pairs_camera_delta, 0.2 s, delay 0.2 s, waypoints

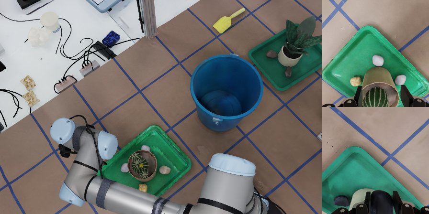R 768 -233 1463, -27 29 92, -19 92 -35, 36. L -211 183 1255, 25 38 89, 7 -93 37, 57. Camera 1454, -4 -38 -93

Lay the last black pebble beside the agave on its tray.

R: position x=-10 y=+0 z=+36 rotation rx=-0.1 ry=-0.1 rz=-0.6 grip=-36 | L: position x=+0 y=+0 z=+0 rotation rx=-0.1 ry=-0.4 rz=-0.6
